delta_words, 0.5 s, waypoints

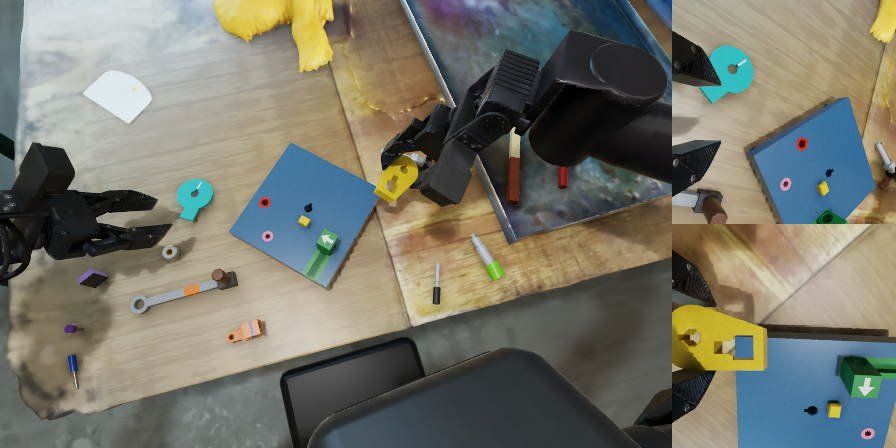R 117 595 295, -33 94 7, -84 -33 43, 56. L -303 587 208, 50 79 35, 58 0 -82, 50. Camera 709, 0 95 32, 100 0 0

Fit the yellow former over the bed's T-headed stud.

R left 120 up 20 near 20 ccw 12 tipleft 33 close 41 L up 1 away 1 tipaway 0 open 1
